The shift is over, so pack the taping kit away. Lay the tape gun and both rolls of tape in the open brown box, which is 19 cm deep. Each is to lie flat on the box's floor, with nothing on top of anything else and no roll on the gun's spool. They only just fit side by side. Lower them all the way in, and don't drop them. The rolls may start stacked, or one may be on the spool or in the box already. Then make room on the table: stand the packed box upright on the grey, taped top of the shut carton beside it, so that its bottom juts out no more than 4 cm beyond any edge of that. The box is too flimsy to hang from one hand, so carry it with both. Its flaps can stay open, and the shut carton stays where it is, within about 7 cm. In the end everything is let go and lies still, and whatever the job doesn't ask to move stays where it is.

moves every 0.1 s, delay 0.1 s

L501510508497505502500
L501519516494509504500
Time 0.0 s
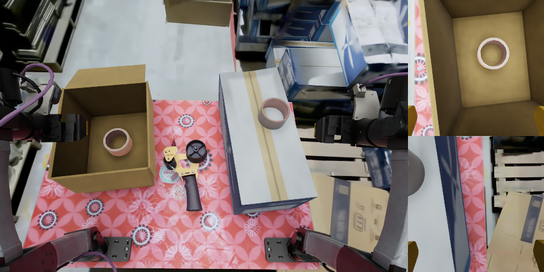C565 R590642324500589545600502497093 L414644326505590544600495499093

L501531523490514506500
L503537527488518508500
L502528520491515507500
L502528519491516507481
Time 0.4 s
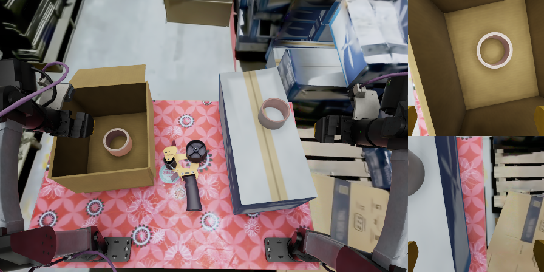C565 R590642324500589545600502497093 L415653332507594533599497488093

L502530518489516506481
L503526516490514505490
L504528519490515505479
L504525522491516505479
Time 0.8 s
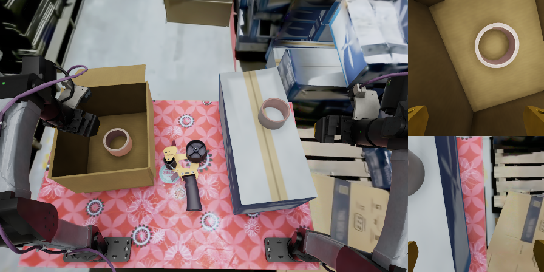C565 R590642324500589545600502497093 L415664337507598518597498475070

L504520521493514505489
L504524524493514505492
L504526524493514505492
L504526527494514505495
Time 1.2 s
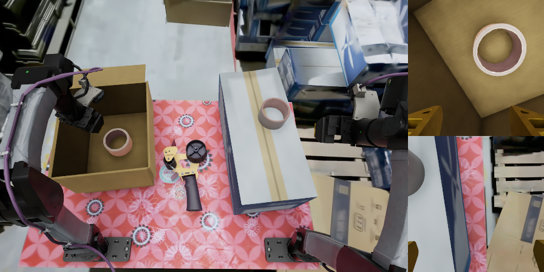C565 R590642324500589545600502497093 L417673343505600508593498462049

L504528521495512504500
L503526512496510503500
L502522506497507502500
L502521502496506501500
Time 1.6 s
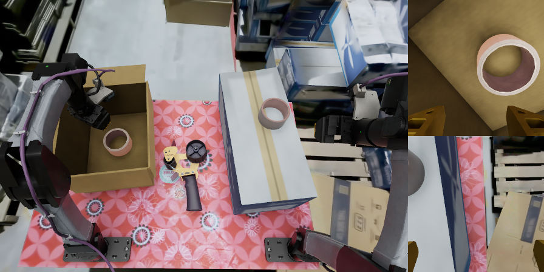C565 R590642324500589545600502497093 L418681350503600503589499454046

L502519499495504501500
L502520497495504501500
L502518496496503501500
L502518495496503501500
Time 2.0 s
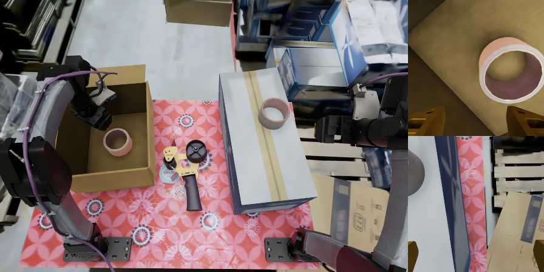C565 R590642324500589545600502497093 L418685351503600502587499452046

L502516495496502501500
L502515495496502501500
L502516495496502500500
L502515495496502500500
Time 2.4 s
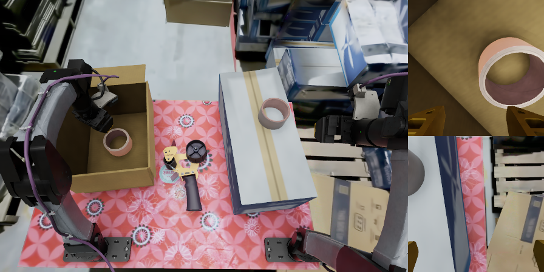C565 R590642324500589545600502497093 L418688350503600502587498451046

L502512495496502500500
L502510495496502501500
L502509495496502501500
L502509494496502501500
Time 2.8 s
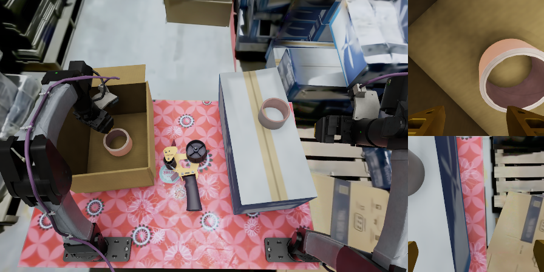C565 R590642324500589545600502497093 L418690351503600502587499451046

L502508494496502500500
L502507495496502500500
L501505496497501500500
L501502497
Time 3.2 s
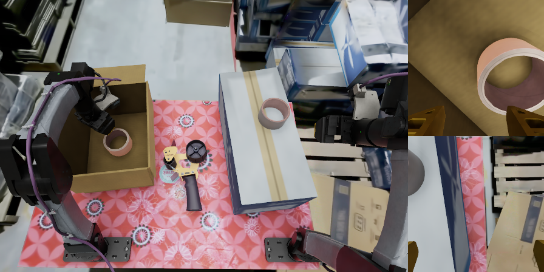C565 R590642324500589545600502497093 L418692350503600500587498450046

L500500497
L500499497
L500499497
L500499497
L500499497
L500499498
L500499498
L500499498
L500499498
hold
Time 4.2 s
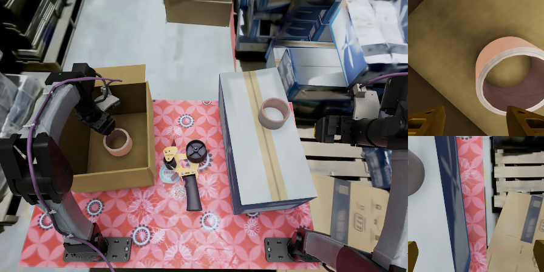C565 R590642324500589545600502497093 L419692350503600499586497450046

hold
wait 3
L500508500
L501516499
L501524499
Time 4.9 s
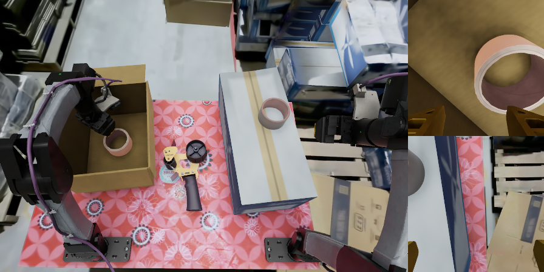C565 R590642324500589545600502497093 L419693349503600498586496450046

L501526504503500501500
L501519510506500501500
L500517512507500501500
L500516513506500500500
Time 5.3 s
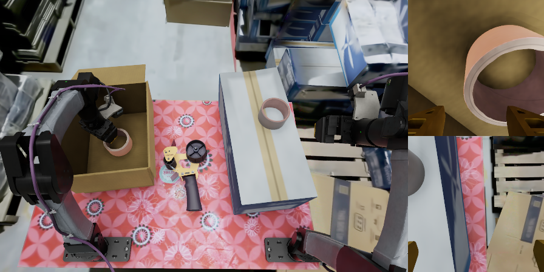C565 R590642324500589545600502497093 L419700346503600494586495450046

L500516512506500500500
L500514512505500500500
L500514510505500500500
L500514510504500500500
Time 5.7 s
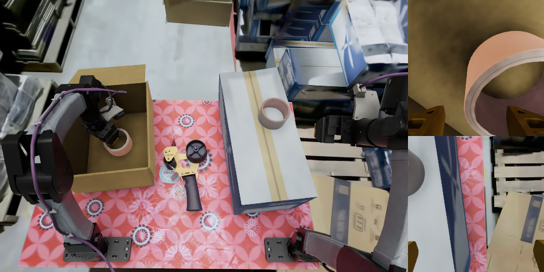C565 R590642324500589545600502497093 L419703346502600496586496450046

L500514509504500500500
L500514509504500500500
L500512508504500500500
L500509508504500500500
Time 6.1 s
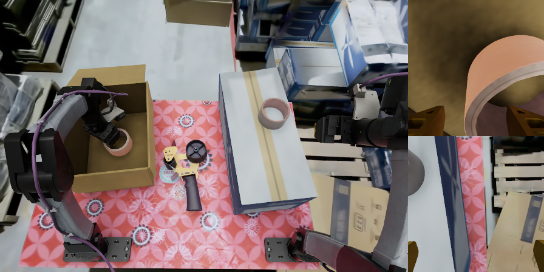C565 R590642324500589545600502497093 L419706347502600496586496450046

L500506509504500500500
L500505509504500500500
L500505508504500500500
L500504506
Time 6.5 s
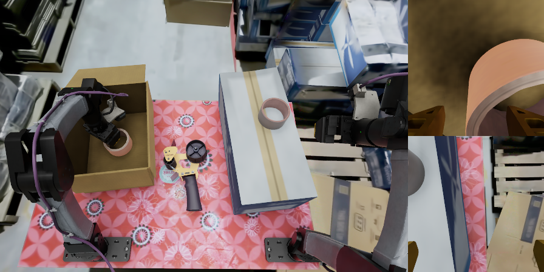C565 R590642324500589545600502497093 L419707347502600498586497449046

L500503504
L500501503
hold
hold
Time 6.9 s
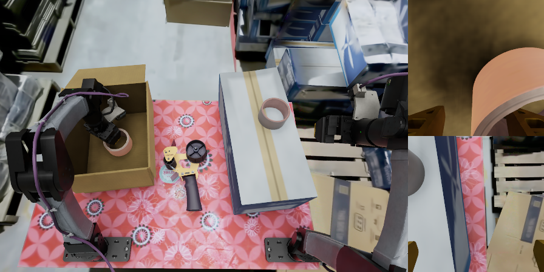C565 R590642324500589545600502497093 L419708349502600500586498449046

hold
hold
L500500499499500500460
L500500499499500500460
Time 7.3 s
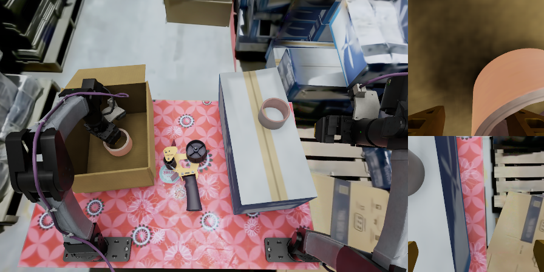C565 R590642324500589545600502497093 L419708349502600500586498449036

L500500499499500500475
L500500499499500500491
L500500499499500500491
L500500499499500500491
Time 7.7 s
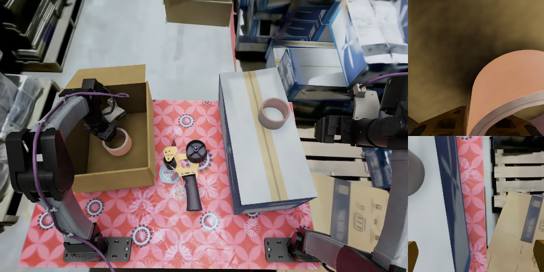C565 R590642324500589545600502497093 L419708349502600500586498449010

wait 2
L500491499
L500482499
L500471499
L500461500
L500467500
L500475497
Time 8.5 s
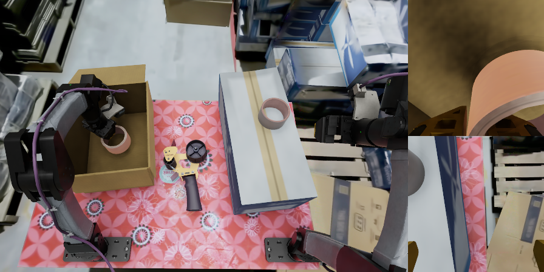C565 R590642324500589545600502497093 L419703350502600499586498449010

L500483495
L500484497
L500484499
L500484500503500500491
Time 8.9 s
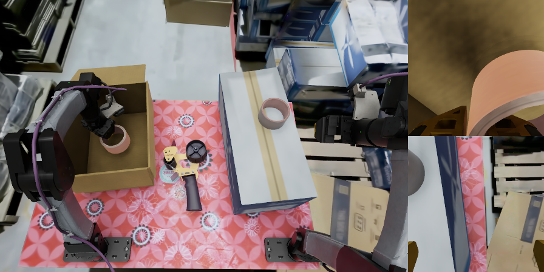C565 R590642324500589545600502497093 L419702349502600496586496449010

L500484501503500500491
L500485502504500500491
L500487503504500500491
L500492502
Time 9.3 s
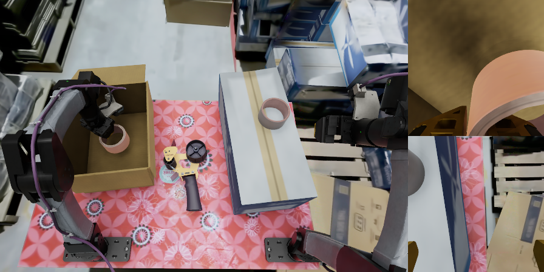C565 R590642324500589545600502497093 L419699348502600497586497449010

L500497501
hold
L500502500
L500502500
L500502500
L500502500
L500502500
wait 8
L508501491
L517499482501500500491
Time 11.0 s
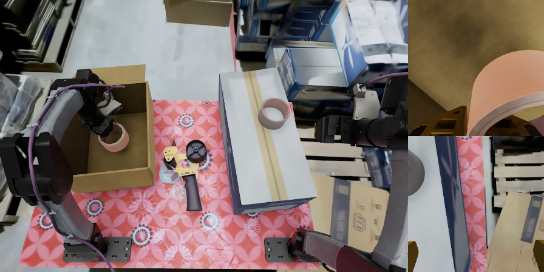C565 R590642324500589545600502497093 L419698349502600499586498449010

L524498471500501499491
L528493469501500498491
L524492474501499497491
L525495474500498494491
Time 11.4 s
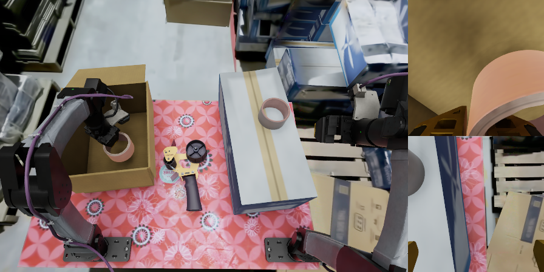C565 R590642324500589545600502497093 L426697339502600496584496446010

L529498471498498492491
L528500474498498491491
L526507477498498490491
L521514481497498490491
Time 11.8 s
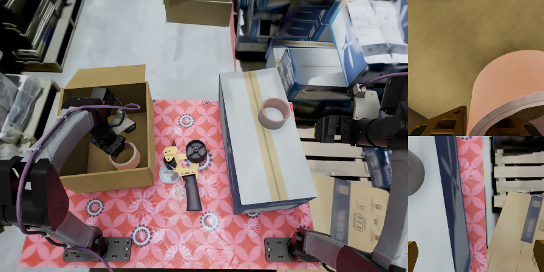C565 R590642324500589545600502497093 L432696330505600495583493444010

L517517485497498491491
L514518494499498493491
L511516500501497494491
L509516502501497495491
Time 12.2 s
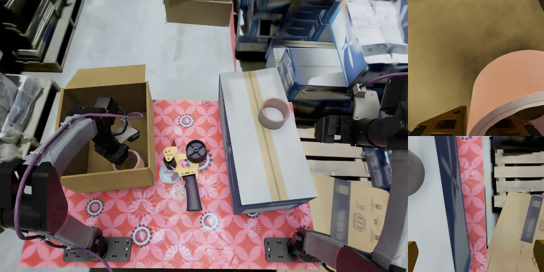C565 R590642324500589545600502497093 L435701325510599491582487444010

L508515502501497496491
L508512502500498496491
L507513501499498496491
L507514500499498496491
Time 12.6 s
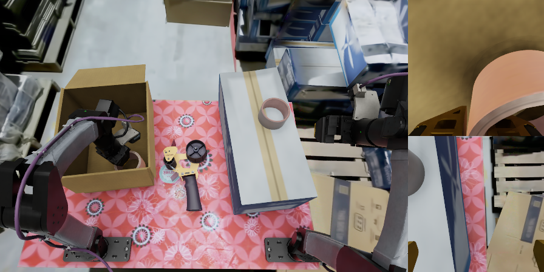C565 R590642324500589545600502497093 L435704325510599492582487444010

L507516499498498497491
L507517498498498497491
L507514499498498497491
L507513499497498497491
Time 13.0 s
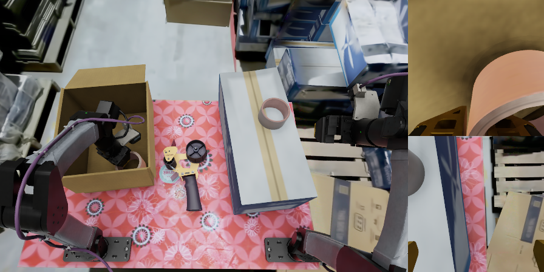C565 R590642324500589545600502497093 L435705325510599493582488444010

L507511499497498497491
L507511499497498497491
L507510499497498497491
L506510498497498497491
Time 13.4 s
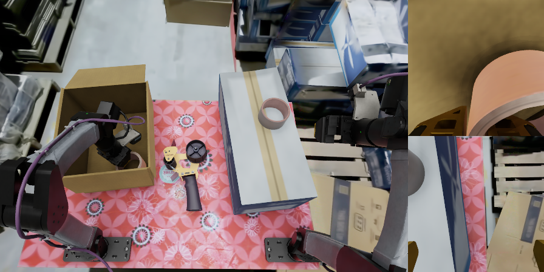C565 R590642324500589545600502497093 L436706325510599493582488444010

L505508498497498497491
L504505498498498497491
L503502499
L503502499
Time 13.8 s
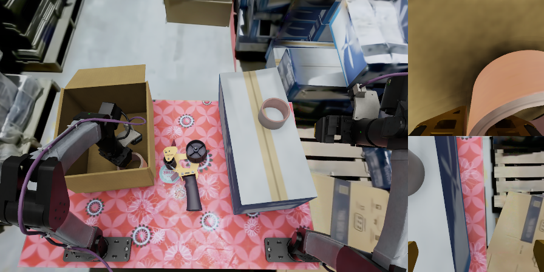C565 R590642324500589545600502497093 L436708325512599492583486445010

L503502499499499498521
L503502499499500498521
L502502499499500499516
L498499500
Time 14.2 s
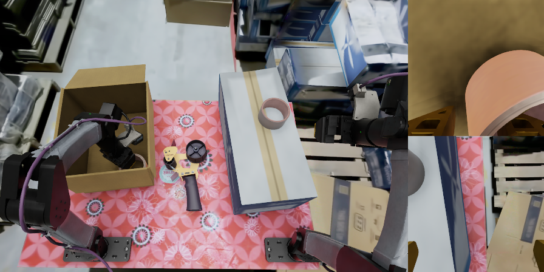C565 R590642324500589545600502497093 L438709325515598490583482447029

L496498501
L496498501
L496498501
L496498501
L496498501
L496498501
L497498501
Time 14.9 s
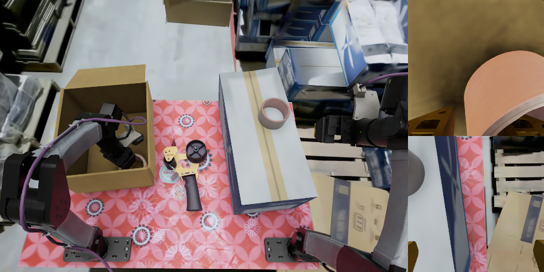C565 R590642324500589545600502497093 L438709325515598490583482447029

L498498501
L499498500
L500498500
L500498500
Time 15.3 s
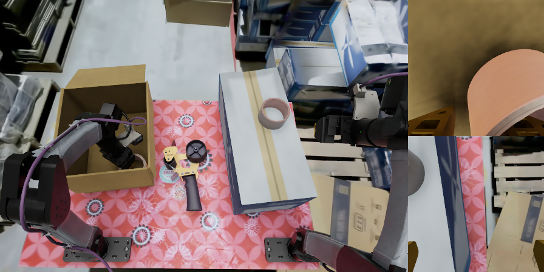C565 R590642324500589545600502497093 L437709325513599490583484446029

L501498500
L501498500
L501498500
L500498500
L500498500
L500498500
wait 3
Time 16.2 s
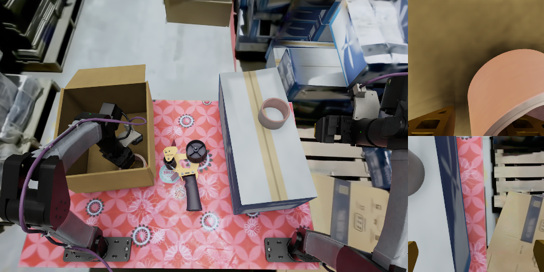C565 R590642324500589545600502497093 L437709325513599491583484446029

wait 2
R489501508498501499500 L500490500
R479502517495502498500 L500479500
R470502525494501498474 L501465497499499499500
R470500527494503498474 L501456495498497499500
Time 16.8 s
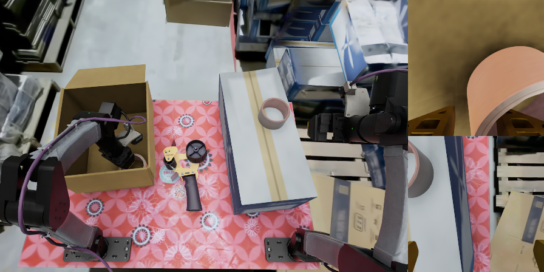C565 R585643327498590543600501501087 L437706325513599491583484446029

R477499519495504498486 L501459491496496499500
R480497515495505498478 L503459490496493499500
R482497513495504498479 L505459492498489498500
R481498514495504499490 L507456495500487498500
